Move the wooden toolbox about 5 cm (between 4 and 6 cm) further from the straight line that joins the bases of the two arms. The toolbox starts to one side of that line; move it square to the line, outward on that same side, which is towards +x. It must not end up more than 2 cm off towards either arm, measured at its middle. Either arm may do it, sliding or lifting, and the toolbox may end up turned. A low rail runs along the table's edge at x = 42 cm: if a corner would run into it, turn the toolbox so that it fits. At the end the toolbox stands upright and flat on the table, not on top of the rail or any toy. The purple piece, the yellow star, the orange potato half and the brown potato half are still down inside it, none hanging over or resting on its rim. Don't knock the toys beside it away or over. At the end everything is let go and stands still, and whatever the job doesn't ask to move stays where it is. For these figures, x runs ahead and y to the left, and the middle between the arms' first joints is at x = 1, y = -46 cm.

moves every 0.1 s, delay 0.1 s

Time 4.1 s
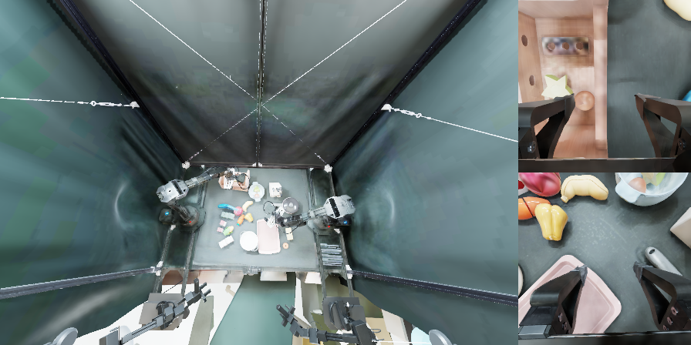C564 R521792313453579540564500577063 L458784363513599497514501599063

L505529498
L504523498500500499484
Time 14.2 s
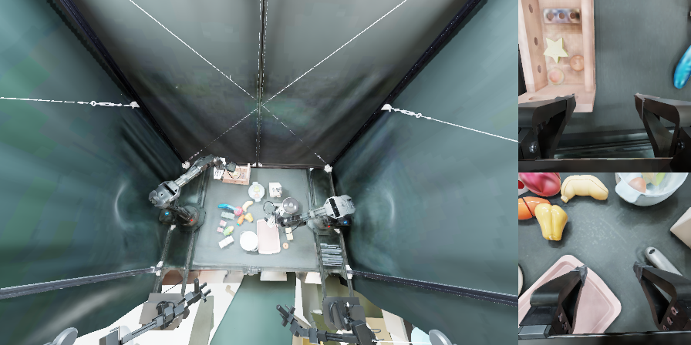C564 R521792313453579540564500577063 L444764372513599497511502599062

L499498500
L499498501
L499498501
L500498501
L500498501
L500498501
hold
L500498501
L500498500
done
